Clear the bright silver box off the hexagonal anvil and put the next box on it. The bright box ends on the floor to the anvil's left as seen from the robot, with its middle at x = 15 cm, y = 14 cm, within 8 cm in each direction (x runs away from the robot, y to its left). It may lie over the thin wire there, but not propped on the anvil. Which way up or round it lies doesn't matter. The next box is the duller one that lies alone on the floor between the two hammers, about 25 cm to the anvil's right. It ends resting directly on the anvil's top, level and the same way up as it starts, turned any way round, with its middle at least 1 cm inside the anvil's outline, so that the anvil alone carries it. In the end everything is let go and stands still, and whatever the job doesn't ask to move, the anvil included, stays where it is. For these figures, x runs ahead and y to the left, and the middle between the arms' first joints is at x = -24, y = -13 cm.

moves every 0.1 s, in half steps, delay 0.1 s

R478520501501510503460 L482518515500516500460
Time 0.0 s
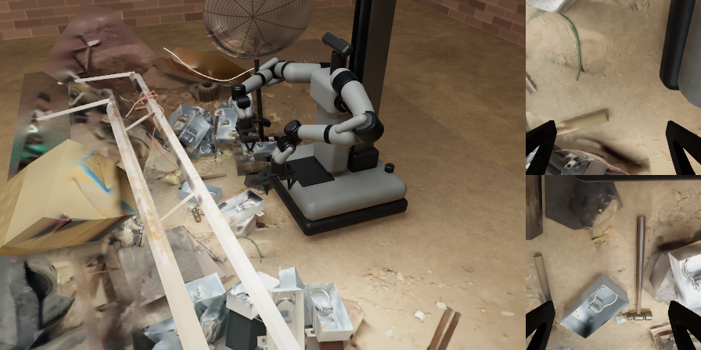C534 R484759692504600499532498405089e519701768 L515759606500600499594500534089e582671573

R456540505502520507460 L466536530500532500460
R444552507502522507460e495522485 L460544539501532498460
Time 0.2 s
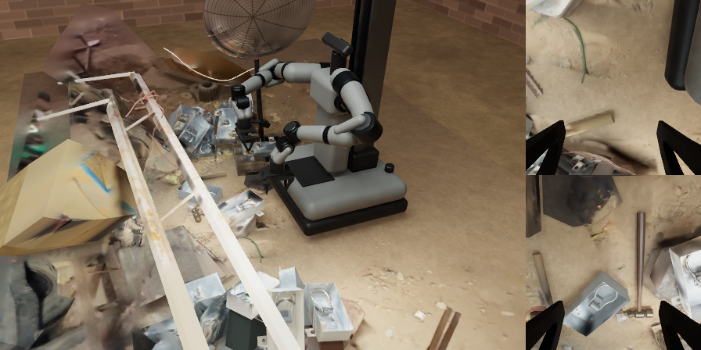C534 R479762692501600498526498404054e519703767 L511762608499600499597501523054e579673573

R449554507501518504478e489514483 L459540536501526498478
R442546507502516507494 L461540537503526499493e447526511
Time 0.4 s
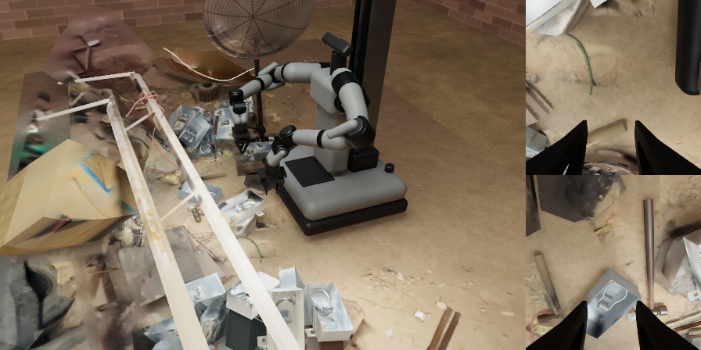C534 R475769693501600499521499402031e518706765 L506765611499600498599501514032e574677573

R459524502502512507500 L482528527503516499500e465512509
R467530499501512503500 L477520522500518500500
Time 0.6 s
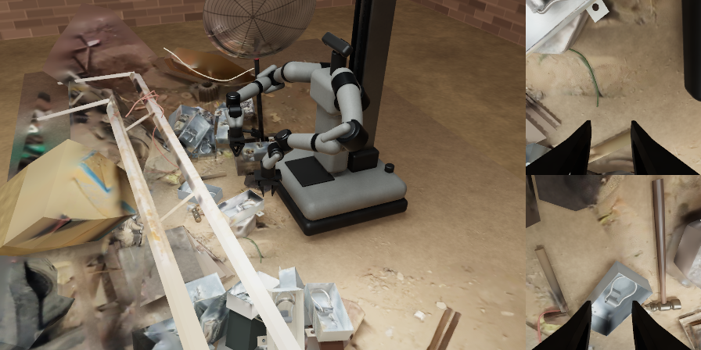C534 R470772693498600499516499401031e518709763 L506771615502600500600498507032e570679574

R456544503501514504500e488512481 L461522520499524504500
R452548508502516505500e485508482 L463526525499524502500
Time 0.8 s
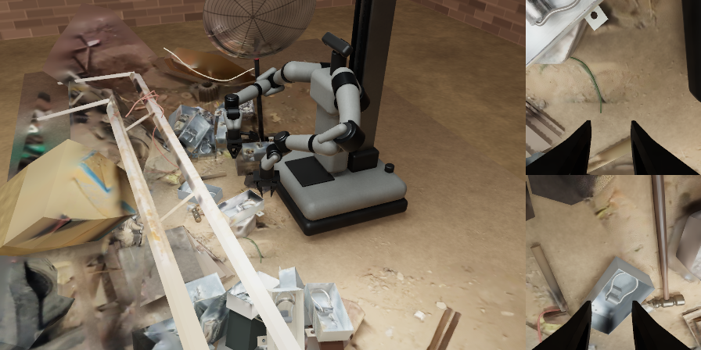C534 R466776692497600499511499401031e517710762 L500772616499600499600501499032e567681575

R450538508502516507500 L473528528501526498500
R441540504501520509500 L473532527501530498500
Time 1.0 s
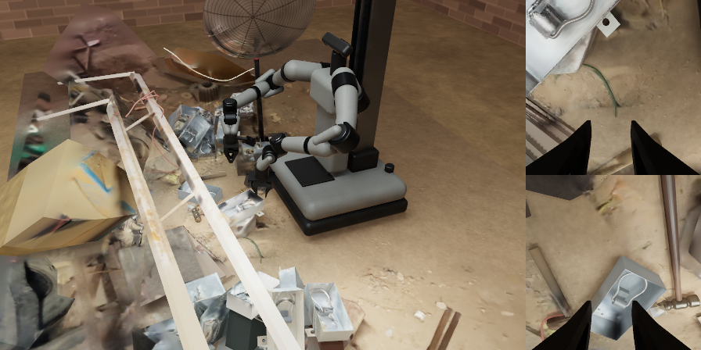C534 R461780693495600500507501400031e516712759 L497774619499600500600501490032e564683576

R456534503501516504500 L482528521501524498500
R458536504501518504500 L486526522501526498500
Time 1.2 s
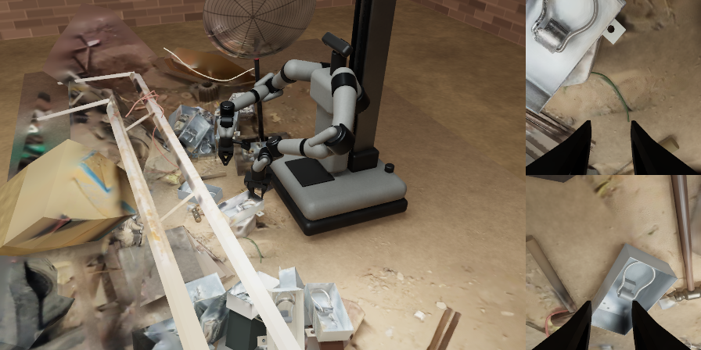C534 R457785694494600501500501400031e515715757 L494777621499600500598501481032e561684577

R447542506501522509500 L479528522499534497500
R462528505500516506500e495514483 L488520515499522497500
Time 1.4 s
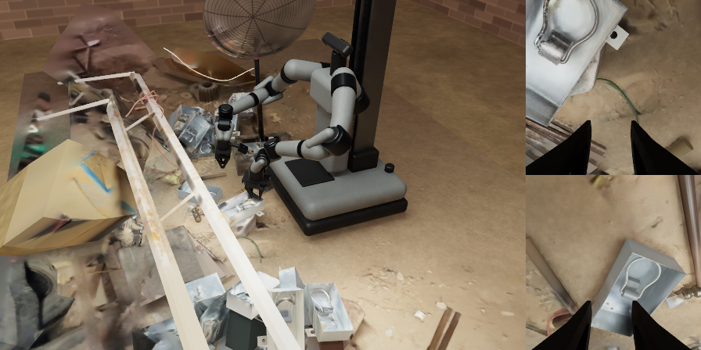C534 R452789694491600502494501400031e515718754 L492780623499600500595501469032e559686578

R467526503500516506500e495510483 L490516516501522498500
R457534508504520508500 L486520516500532500500
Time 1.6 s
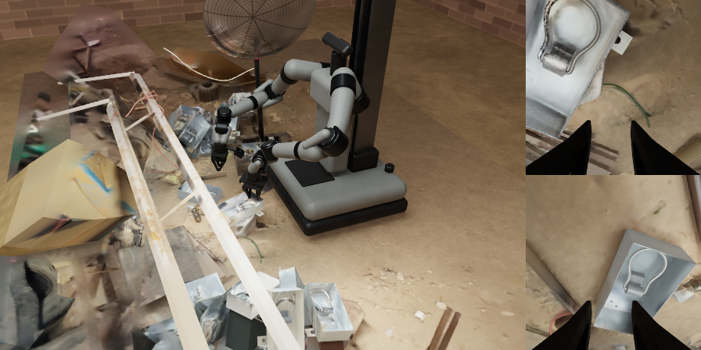C534 R449791693489599501489500401031e514720752 L491781624499600500593501462032e557687579

R454544509504526508500 L482524515500536500500
R461538501500522506500 L485518518501534498500
